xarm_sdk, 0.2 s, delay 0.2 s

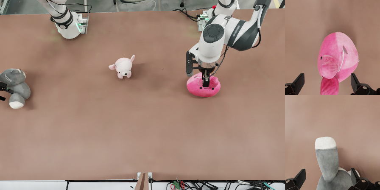R 541 -781 120, 18 55 -81, 31 -82 -48, 88. L 485 333 214, 2 21 -98, -100 10 0, 89. Camera 875 27 1041, -34 -3 -94, 0 100 -3
right.set_servo_cartesian([540.7, -781.3, 119.7, -149.3, -18.6, 10.4])
right.set_gripper_position(844)
left.set_servo_cartesian([484.6, 332.6, 214.4, 179.9, 12.2, -95.7])
left.set_gripper_position(850)

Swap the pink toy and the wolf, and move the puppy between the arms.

right.set_servo_cartesian([548.6, -751.3, 73.9, -150.0, -18.4, 11.0])
left.set_servo_cartesian([487.0, 340.0, 164.8, 180.0, 12.1, -94.3])
